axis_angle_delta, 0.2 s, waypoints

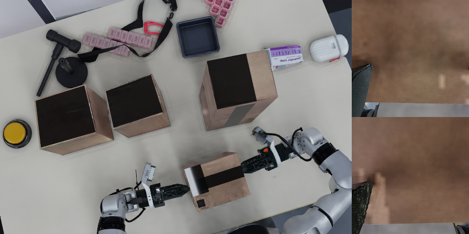R 202 -81 139, -7 100 -3, 9 -3 -100, 82. L 204 79 137, -11 -99 -3, -8 -2 100, 82. Camera 200 105 1547, 14 -5 -99, -33 -94 0

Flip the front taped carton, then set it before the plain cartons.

right position: 0.8 3.3 1.2; rotation: 0.13 -0.95 0.28 11.0
left position: -0.4 2.2 1.6; rotation: -0.12 -0.88 0.46 12.8
